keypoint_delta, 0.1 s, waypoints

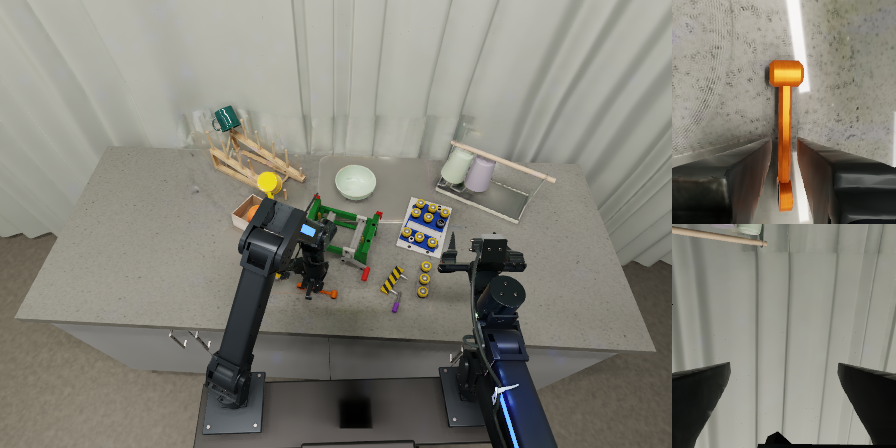R 301 705 441, 4 8 100, -100 4 3, 86. L -54 1035 472, 3 99 -15, -22 -14 -97, 19. Camera 1059, 0 83 56, 100 0 0

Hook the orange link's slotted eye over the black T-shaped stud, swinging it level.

R500500500500500500500501500 L500500500498500494500502502
